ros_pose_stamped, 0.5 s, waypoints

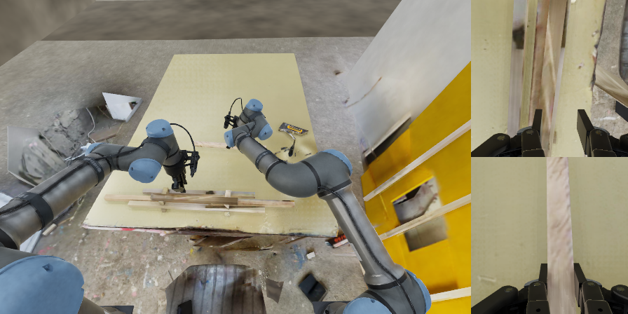R 837 -21 19, 2 45 -89, 99 -15 -6, 25. L 463 155 180, -4 -6 -100, -100 -1 4, 35. Camera -42 -68 951, 65 1 -76, -2 -100 -3
right_pose: {position: {x: 0.8370, y: -0.0207, z: 0.0189}, orientation: {x: -0.742, y: -0.629, z: -0.157, w: 0.173}}
right_gripper: {position: 0.0249}
left_pose: {position: {x: 0.4627, y: 0.1549, z: 0.1795}, orientation: {x: 0.709, y: -0.704, z: 0.005, w: 0.035}}
left_gripper: {position: 0.0351}

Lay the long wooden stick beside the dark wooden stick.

right_pose: {position: {x: 0.7559, y: 0.0174, z: 0.0937}, orientation: {x: -0.737, y: -0.634, z: -0.157, w: 0.173}}
right_gripper: {position: 0.0004}
left_pose: {position: {x: 0.4290, y: 0.2692, z: 0.2645}, orientation: {x: 0.876, y: -0.470, z: 0.097, w: 0.054}}
